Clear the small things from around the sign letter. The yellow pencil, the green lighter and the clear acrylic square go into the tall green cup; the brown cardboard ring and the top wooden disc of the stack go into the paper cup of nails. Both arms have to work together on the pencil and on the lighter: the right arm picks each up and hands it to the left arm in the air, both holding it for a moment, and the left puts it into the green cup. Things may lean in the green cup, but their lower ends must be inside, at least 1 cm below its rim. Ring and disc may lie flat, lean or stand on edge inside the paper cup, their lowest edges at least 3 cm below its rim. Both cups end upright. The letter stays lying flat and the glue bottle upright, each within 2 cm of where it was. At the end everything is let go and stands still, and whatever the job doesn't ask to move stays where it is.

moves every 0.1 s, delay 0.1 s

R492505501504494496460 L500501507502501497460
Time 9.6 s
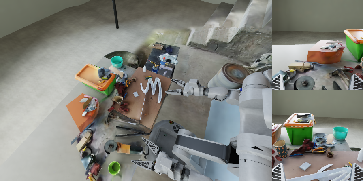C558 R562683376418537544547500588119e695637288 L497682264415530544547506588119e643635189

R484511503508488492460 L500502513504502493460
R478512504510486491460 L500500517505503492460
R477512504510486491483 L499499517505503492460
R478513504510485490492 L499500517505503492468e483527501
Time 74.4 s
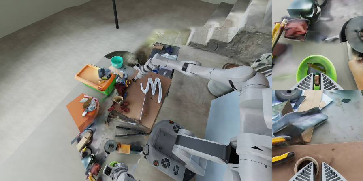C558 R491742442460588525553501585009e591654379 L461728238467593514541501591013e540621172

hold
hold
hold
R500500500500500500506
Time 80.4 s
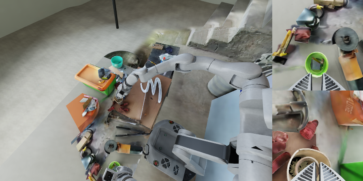C558 R455724368452588497422459546005e576637378 L468698236467593514541501591017e547603168

R500509498
R500509498
R500509498
R501509498
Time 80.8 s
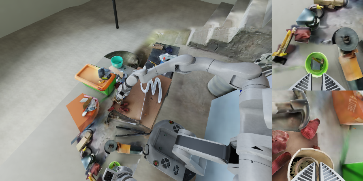C558 R455726368452588498422459547005e576638377 L468698236467593514541501591017e547603168

R501507498
R500504498
R500502499
R500502499
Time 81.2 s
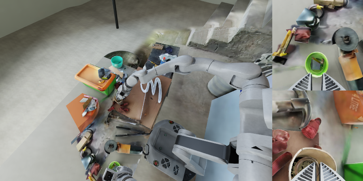C558 R455728368452588498422459547005e576639376 L468698236467593514541501591017e547603168

R500502499
R500502499
R500502499
hold
hold
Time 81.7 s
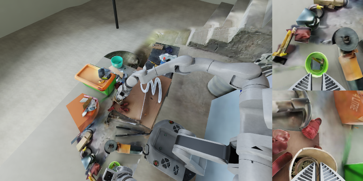C558 R455728368452588497422459546005e576639376 L468698236467593514541501591017e547603168

hold
hold
R500499500500500500514
R500498500500500500507
R500484500
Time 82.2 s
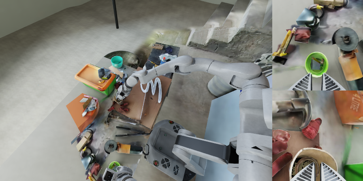C558 R455728367452588497422459546014e576638377 L468698236467593514541501591017e547603168

R500471500
R499465508499502500500
R497465512497503501500
R496476516493509504500
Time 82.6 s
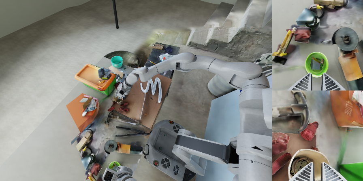C558 R455720368452588497421459546013e577636379 L468698236467593514541501591017e547603168

R496488519490514506500
R499502524488515506500
R500507525488515506500
R499508525488515506500
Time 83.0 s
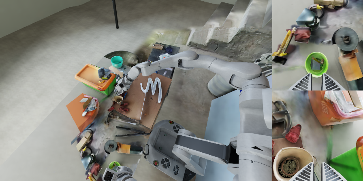C558 R452714375444582494434460564013e581637383 L468698236467593514541501591017e547603168

R499508523488515506500
R498511520487515506500
R498514517487515506500
R497518512488514506500e511525490
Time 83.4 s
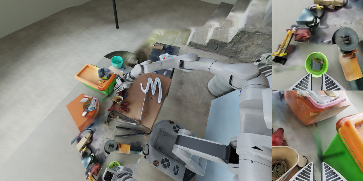C558 R449716385434574494456468584013e587645382 L468698236467593514541501591017e547603168

R497521507488514507500e510527486
R498528500487514506500
R497530497487514506500
R495525497488513506500
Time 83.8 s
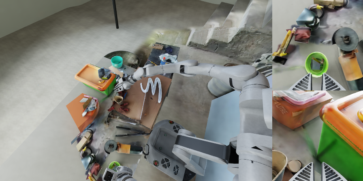C558 R447724389425566497477479595013e590654377 L468698236467593514541501591017e547603168

R497521496489511505500
R497516496491509504500
R498509497495505502500
R498507498496504502500
